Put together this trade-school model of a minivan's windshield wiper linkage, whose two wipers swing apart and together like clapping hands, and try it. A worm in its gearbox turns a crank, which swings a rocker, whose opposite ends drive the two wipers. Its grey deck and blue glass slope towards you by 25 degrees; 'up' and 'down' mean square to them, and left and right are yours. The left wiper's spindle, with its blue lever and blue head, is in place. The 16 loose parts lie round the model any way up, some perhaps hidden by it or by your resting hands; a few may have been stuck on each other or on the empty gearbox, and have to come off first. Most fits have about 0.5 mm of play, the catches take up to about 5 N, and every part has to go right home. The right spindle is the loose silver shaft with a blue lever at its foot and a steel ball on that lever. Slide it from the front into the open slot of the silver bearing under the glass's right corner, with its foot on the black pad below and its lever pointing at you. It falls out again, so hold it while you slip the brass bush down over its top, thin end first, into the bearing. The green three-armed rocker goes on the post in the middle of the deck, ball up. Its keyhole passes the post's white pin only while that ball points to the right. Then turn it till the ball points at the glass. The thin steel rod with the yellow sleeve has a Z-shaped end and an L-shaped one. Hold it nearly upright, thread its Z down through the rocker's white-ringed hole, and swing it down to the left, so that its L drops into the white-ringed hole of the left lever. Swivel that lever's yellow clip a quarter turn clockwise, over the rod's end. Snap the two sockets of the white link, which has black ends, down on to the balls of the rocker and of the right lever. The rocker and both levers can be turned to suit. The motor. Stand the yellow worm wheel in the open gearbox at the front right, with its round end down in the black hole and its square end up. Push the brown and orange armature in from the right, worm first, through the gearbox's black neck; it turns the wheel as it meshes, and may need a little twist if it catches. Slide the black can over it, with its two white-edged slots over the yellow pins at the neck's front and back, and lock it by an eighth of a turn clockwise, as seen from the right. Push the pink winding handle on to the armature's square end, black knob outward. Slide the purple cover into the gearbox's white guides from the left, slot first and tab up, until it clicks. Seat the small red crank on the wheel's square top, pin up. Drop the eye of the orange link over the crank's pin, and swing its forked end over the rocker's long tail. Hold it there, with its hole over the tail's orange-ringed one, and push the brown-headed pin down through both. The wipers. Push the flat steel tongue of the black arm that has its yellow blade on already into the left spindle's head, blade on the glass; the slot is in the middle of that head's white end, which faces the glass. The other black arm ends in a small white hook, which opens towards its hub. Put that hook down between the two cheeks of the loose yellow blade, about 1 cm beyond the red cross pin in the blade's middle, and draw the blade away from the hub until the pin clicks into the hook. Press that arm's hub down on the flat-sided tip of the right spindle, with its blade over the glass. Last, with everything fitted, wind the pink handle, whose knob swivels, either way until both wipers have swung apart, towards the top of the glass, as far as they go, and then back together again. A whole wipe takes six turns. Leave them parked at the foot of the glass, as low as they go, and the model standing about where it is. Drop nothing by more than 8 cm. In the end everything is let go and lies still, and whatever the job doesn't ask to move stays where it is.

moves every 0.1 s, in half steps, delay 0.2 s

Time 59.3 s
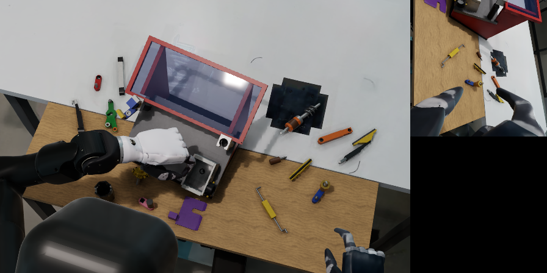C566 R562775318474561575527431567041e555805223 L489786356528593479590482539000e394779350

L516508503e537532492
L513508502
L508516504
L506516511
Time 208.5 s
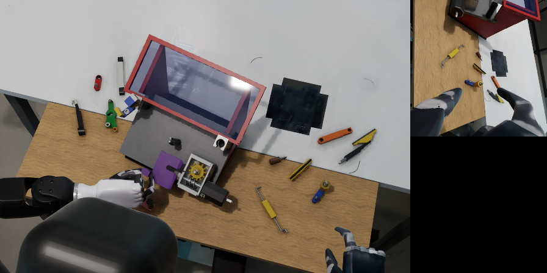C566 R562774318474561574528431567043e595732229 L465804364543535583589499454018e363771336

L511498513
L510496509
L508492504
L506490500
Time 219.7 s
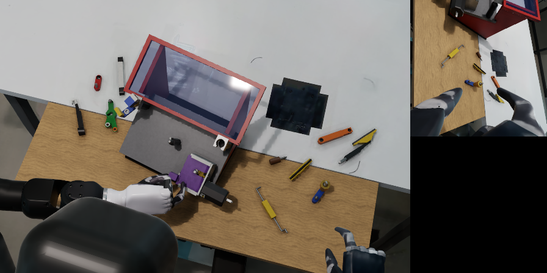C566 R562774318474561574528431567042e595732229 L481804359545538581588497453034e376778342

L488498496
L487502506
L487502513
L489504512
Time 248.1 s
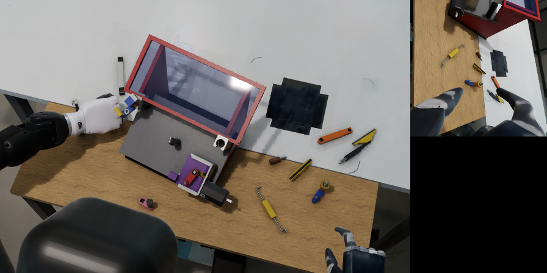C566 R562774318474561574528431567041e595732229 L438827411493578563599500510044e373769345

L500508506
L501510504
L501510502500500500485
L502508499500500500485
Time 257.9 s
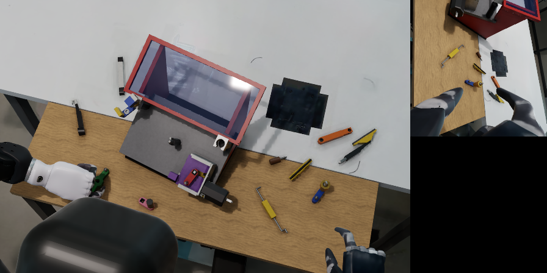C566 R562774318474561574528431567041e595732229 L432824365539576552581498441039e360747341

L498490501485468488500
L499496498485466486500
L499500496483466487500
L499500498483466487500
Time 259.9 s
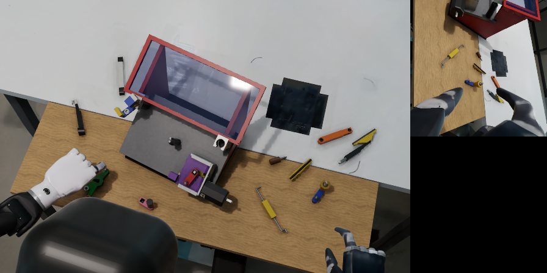C566 R562774318474561574528431567041e595732229 L434817368518589542570459558042e351781309

L507504496483464481500e566604427
L508500497483464481500e580604431
L509502495483464481500
L509500497485464480500
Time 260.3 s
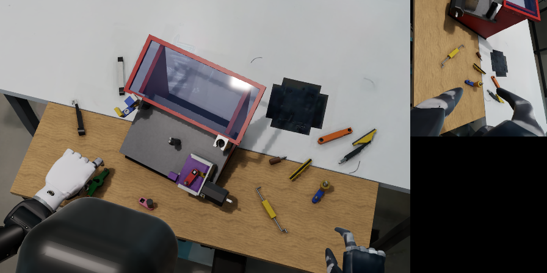C566 R562774318474561574528431567041e595732229 L435817368517591537553460575042e360797299

L510498499485466480500
L510498499483466481500
L511498501485464480500e619560470
L513498500485464480500e623550477
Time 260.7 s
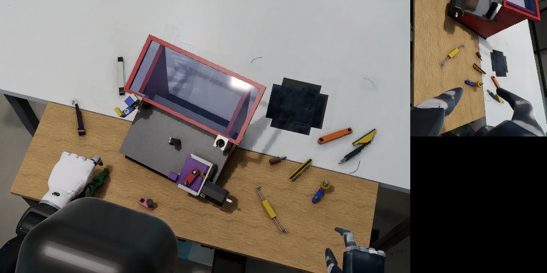C566 R562774318474561574528431567041e595732229 L435818368517594530530466589042e377811290

L515496499485466480500
L515496501485468482500
L514494504487468481500e618520498
L514498504485466482500e622514499
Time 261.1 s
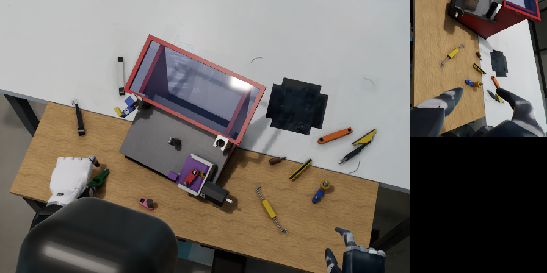C566 R562774318474561574528431567041e595732229 L435818368519595524501476597042e400820286

L513502502485468482500
L513508502489482487500
L508514499492492494500e561498492
L499516498494494500500e557498487
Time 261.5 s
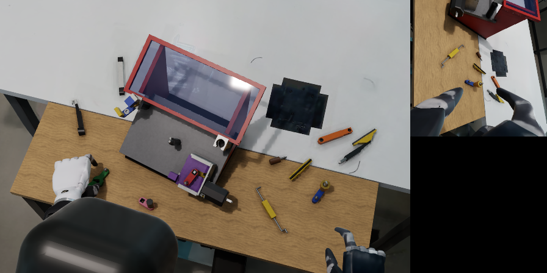C566 R562774318474561574528431567041e595732229 L436818368524595520480485597042e417822286

L501516497493494498500
L500516500494496500500
L498516501e542494492
L502510499e539496491
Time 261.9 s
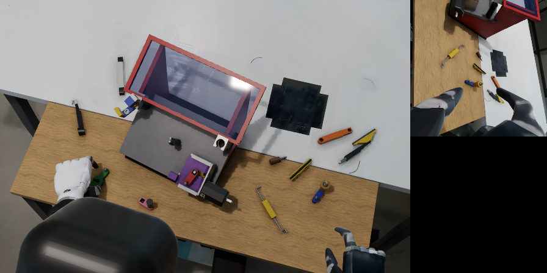C566 R562774318474561574528431567041e595732229 L435821368522596517477489597042e425822285

L506504498
L506502500
hold
hold
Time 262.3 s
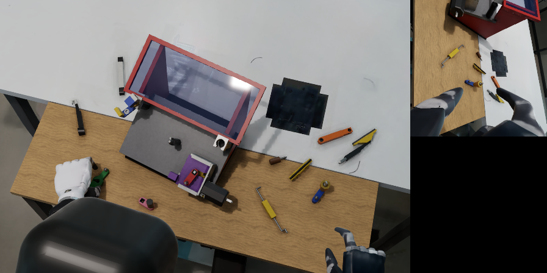C566 R562774318474561574528431567041e595732229 L435823368521596516476489597042e429821284

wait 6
L497506499494496502500
L497512499491494503500
L498510501492496503500e539492504
L498510501494496502500e545490502
L499512498492492501500
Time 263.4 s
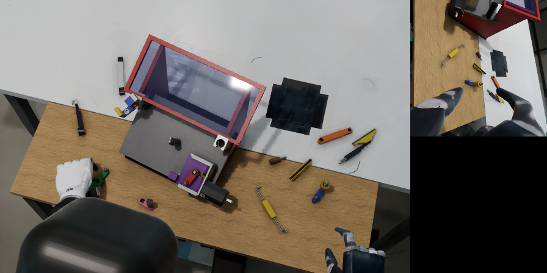C566 R562774318474561574528431567041e595732229 L435824368520597513475493597042e431821285

L499510498492494503500
L499508498494496502500
L497510499492496503500
L497510499492494503500e523494505
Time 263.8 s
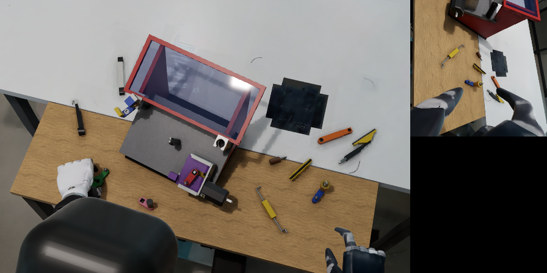C566 R562774318474561574528431567041e595732229 L435826368519598509472496596042e437819285

L497506499494496502500e525492504
L499506498
L499506498
L497506499
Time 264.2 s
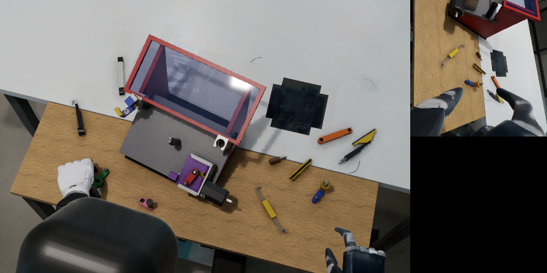C566 R562774318474561574528431567041e595732229 L434827368517598506470499595042e439819286

L499506498
L499506498
L499506498
L499506498
L497506499
L497506499
L499504498
L499504498
L500504500
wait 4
L499504498500500500486
L499508496500500500486
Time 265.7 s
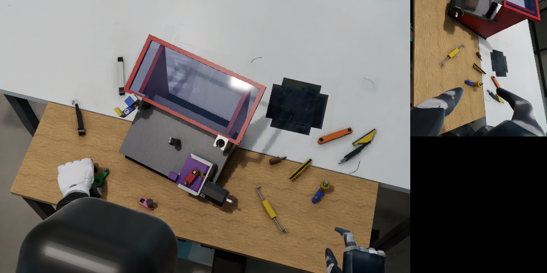C566 R562774318474561574528431567041e595732229 L434827368517598506470499595043e440818286

L499506496500500500490
L499506496498500501495
L499504496
L499504498
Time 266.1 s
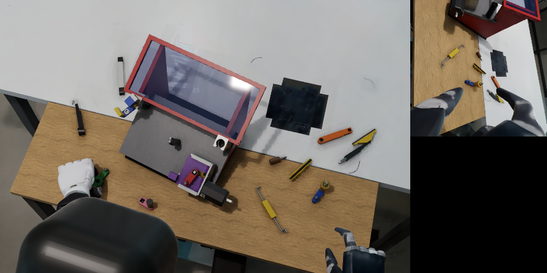C566 R562774318474561574528431567041e595732229 L435827368517598507470499595031e440818286

hold
hold
L499504498500500500473
L499504498500500500473
L497502499500500500480
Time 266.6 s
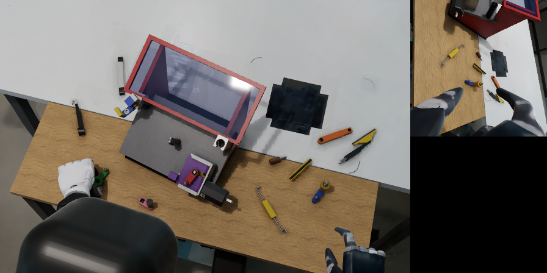C566 R562774318474561574528431567041e595732229 L435827368517598506470499595024e440818286

L497504499500498500480
L499504498500498500480
L499504498
L497502499
L497502499
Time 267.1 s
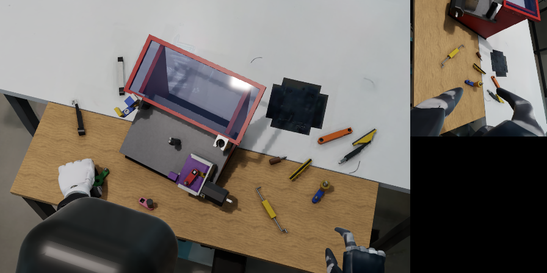C566 R562774318474561574528431567041e595732229 L435827368517598507470498595024e440818286

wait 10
L499494498
L499486498
L497470499
L496454501
L498462505
L503474508506500498490
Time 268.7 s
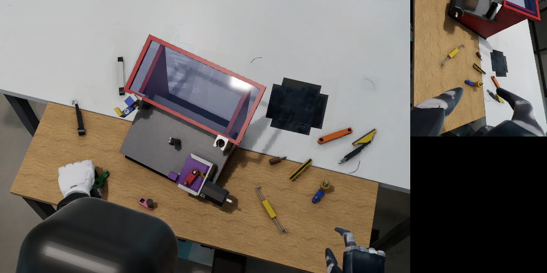C566 R562774318474561574528431567041e595732229 L434826367516599503470502595024e441818287

L501486504
L499488503
L501488502
L501488502
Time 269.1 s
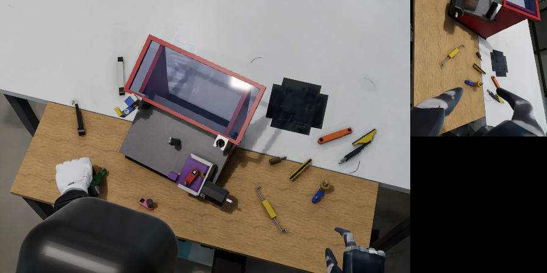C566 R562774318474561574528431567041e595732229 L434824367516599503470502595024e444817289

L501492502
L501496502
hold
hold
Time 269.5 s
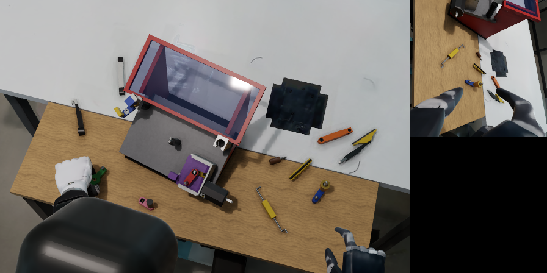C566 R562774318474561574528431567041e595732229 L434823368516599505469500595024e444817289

L503488503509510497490
L504478507518520496490
L501478508521526499490
L500486506520528502490
L506486506518530504490e416520490
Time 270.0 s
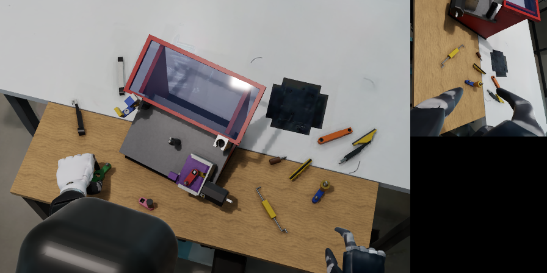C566 R562774318474561574528431567041e595732229 L437818369522597513482491598024e439818289

L512484504519532506490e413518498
L518480504518534509490
L522478503518532509490
L531472504517534507490
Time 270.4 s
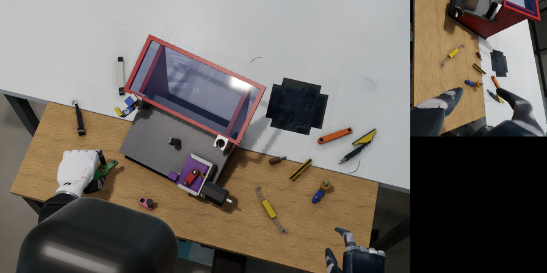C566 R562774318474561574528431567041e595732229 L441814370525595520501479598024e428821288

L535468505517534507490e440500529
L538466506518534509490e437496538
L540464505517536511490
L544460506516536509490
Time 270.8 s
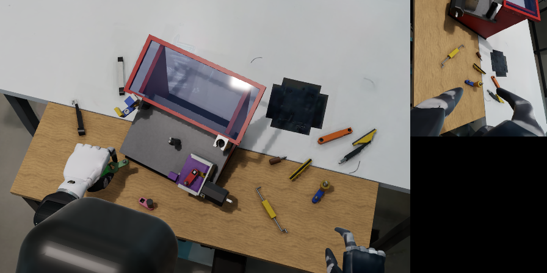C566 R562774318474561574528431567041e595732229 L448809370527593525528468591024e417821293

L547458507516536509490
L549458509514536510490e446474578
L550458510512538511490e442466590
L547456514513538513490
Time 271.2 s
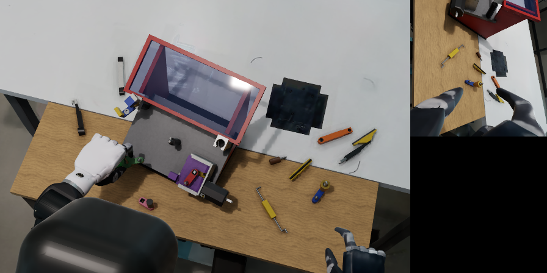C566 R562774318474561574528431567041e595732229 L457802370529592527548462579024e411819302

L548452515513536513490
L552452516512536511490e467440600
L553452518510536511490e462428604
L541458522507536514490
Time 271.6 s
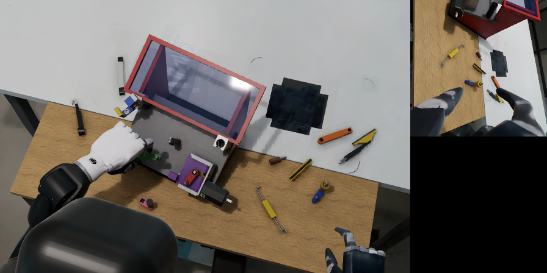C566 R562774318474561574528431567041e595732229 L468794371531592524570461560024e404812318

L537458523506536513490
L526474521504520507490e478440560
L515492518503506503490e474460534
L505506515
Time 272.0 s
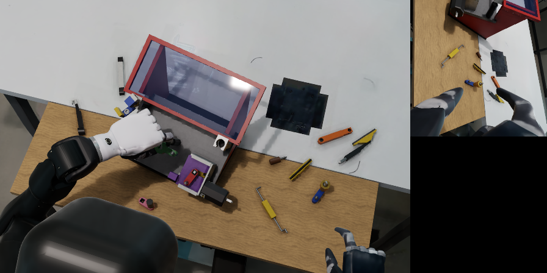C566 R562774318474561574528431567041e595732229 L477786373530593520585464538024e399800335

L506512513
L507508508
L503506503e487490506
Le487490505
